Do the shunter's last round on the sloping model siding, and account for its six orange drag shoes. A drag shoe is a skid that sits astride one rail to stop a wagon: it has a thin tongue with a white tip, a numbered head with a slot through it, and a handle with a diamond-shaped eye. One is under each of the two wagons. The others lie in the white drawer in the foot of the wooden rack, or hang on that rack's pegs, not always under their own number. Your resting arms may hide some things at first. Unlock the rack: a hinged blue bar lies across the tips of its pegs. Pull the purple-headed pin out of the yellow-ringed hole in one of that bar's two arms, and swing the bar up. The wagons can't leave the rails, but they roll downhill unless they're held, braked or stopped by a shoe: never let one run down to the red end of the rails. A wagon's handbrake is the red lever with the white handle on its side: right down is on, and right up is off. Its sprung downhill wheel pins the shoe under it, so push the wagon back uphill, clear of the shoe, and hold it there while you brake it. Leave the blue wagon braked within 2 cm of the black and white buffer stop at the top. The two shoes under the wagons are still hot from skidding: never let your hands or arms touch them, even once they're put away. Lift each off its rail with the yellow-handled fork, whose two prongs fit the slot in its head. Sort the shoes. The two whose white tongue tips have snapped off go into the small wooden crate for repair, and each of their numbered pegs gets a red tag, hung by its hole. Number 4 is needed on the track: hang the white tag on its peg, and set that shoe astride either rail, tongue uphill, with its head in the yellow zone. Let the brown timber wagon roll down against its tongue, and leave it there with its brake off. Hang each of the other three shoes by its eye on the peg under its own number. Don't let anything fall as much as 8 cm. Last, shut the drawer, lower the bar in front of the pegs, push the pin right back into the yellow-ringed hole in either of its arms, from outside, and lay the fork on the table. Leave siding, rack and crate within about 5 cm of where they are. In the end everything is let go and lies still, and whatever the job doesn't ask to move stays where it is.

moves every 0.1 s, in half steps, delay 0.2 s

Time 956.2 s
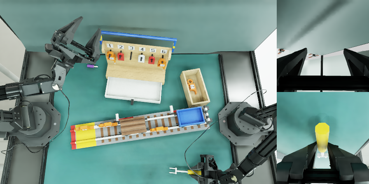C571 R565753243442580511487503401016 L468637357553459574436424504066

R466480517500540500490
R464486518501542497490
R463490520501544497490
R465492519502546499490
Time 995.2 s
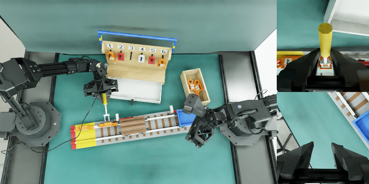C571 R549711280460588476547543577032 L471751322512587452598497518016

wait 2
L501500494
L503500489
L504500483
L503502482
L503502489
L501500494
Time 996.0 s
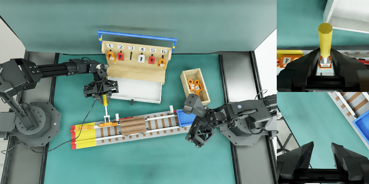C571 R549711280460588476547543577032 L471751319512587452598497518016

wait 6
L500502496
L503502489
L502500485
L504500483
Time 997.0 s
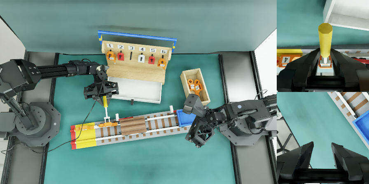C571 R549711280460588476547543577032 L472751318512587452598497519016

L502500485
L502500485
L502500492
L501500494
